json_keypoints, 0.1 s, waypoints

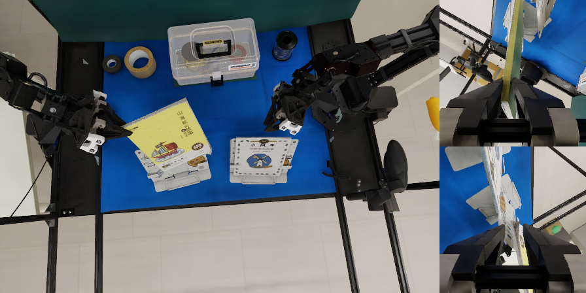R -128 -148 271, -39 48 -79, -87 10 49, 19. L -138 209 353, -22 -68 -70, 87 18 -45, 7. Camera -318 -2 941, 21 -1 -98, -8 -100 0
{"right": {"points": [-82.0, -205.3, 365.6, -111.4, -150.2, 261.3, -145.1, -146.2, 280.1]}, "left": {"points": [-111.1, 290.6, 436.9, -125.6, 211.2, 347.1, -149.5, 206.3, 359.4]}}

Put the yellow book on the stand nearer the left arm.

{"right": {"points": [-81.7, -205.6, 366.5, -110.9, -150.9, 261.8, -145.0, -146.8, 280.9]}, "left": {"points": [-112.5, 288.8, 428.8, -133.7, 215.7, 335.5, -151.6, 212.8, 343.9]}}
